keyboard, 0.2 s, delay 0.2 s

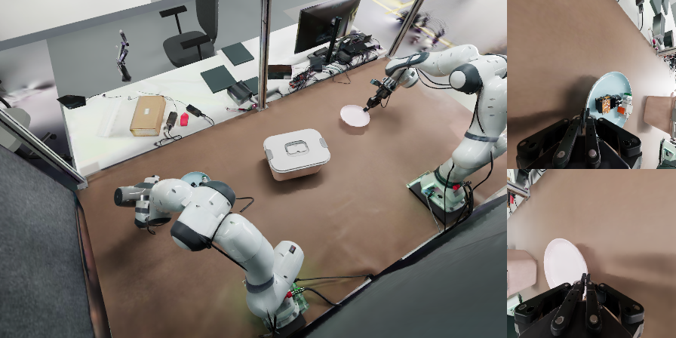R 722 1174 1151, -51 83 -24, 72 56 41, 3. L -379 1176 541, 42 82 38, 65 -56 50, 2. Camera 1243, 0 86 52, 100 0 0

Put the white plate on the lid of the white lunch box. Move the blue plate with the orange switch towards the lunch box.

R> r1 x3 L> f1 w1 x2
